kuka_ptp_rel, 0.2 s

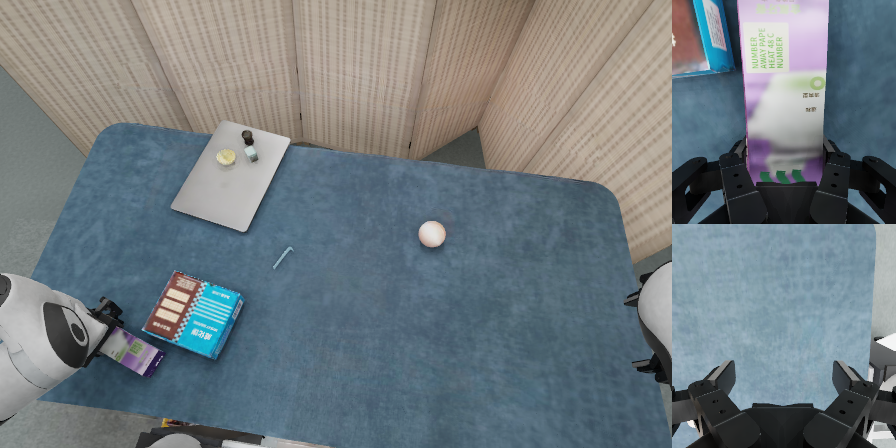R joints -10 -29 -20 -144 -11 116 23, 337 -461 300, 0 0 -100, -100 1 0, 85. L joints 17 1 25 -171 -5 172 110, 222 467 27, 0 0 -100, -96 29 0, 54. Camera 153 -42 897, 43 7 -90, 17 -99 0

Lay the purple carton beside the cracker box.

L: PTP_REL {A1 -0.13, A2 0.15, A3 0.04, A4 0.09, A5 -0.34, A6 0.02, A7 0.24}
L: GRIP(14.3)
